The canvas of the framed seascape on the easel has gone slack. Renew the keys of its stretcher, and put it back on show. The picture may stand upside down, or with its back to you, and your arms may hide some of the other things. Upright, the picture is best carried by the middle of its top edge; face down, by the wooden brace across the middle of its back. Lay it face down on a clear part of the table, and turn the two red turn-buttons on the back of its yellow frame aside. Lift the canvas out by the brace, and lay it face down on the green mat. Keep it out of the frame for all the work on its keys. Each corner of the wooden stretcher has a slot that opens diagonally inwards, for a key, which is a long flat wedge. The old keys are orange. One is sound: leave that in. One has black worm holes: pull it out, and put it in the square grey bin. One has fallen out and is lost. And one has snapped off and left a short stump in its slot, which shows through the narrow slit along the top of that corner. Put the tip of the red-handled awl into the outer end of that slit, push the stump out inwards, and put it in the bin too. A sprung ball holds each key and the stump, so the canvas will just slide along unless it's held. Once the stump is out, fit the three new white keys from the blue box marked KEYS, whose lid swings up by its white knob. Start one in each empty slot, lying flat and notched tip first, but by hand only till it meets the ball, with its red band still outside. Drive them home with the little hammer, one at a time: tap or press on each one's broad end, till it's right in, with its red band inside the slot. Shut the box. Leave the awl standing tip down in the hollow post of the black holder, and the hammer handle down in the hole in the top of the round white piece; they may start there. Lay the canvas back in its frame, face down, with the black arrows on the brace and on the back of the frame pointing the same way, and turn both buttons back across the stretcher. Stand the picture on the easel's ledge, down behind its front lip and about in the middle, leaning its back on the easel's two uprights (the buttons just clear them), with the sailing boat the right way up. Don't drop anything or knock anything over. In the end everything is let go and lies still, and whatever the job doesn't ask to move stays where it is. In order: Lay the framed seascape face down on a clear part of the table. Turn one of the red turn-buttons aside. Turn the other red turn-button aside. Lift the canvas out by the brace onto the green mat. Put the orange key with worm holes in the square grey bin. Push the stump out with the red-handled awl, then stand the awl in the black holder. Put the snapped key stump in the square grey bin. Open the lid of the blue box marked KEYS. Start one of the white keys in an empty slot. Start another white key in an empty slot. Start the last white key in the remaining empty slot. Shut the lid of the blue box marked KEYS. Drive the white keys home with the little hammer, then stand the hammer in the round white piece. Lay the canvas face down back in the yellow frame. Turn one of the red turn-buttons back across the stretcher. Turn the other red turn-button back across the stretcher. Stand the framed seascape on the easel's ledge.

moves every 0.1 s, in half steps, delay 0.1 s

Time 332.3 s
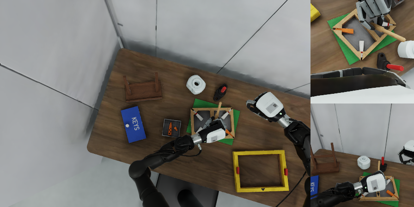C582 R607761284463593495427474563000e662735200 L573784274519566572598494479015e480767213

R513478446527470494500e565424468 L478498510502536503490
R518486443527470490500 L478498510502536503490
R511492443529468489500 L480500510501534502490e492450543
R503498441529468489500e533456474 L482504509501532502490e502456544
R493508438526468488500 L489516509504520502490
